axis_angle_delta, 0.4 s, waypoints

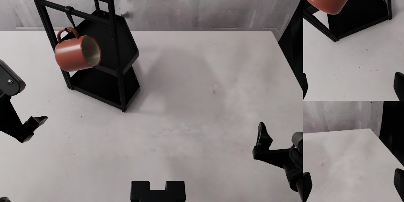R 177 -316 178, 97 -13 -21, -13 -99 2, 100. L 215 259 224, 69 -18 -70, -57 -73 -37, 100. Camera -102 -19 638, 62 0 -79, 1 -100 0

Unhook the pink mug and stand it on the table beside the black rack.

left position: 9.7 -1.5 3.6; rotation: 0.04 0.08 -1.00 30.1
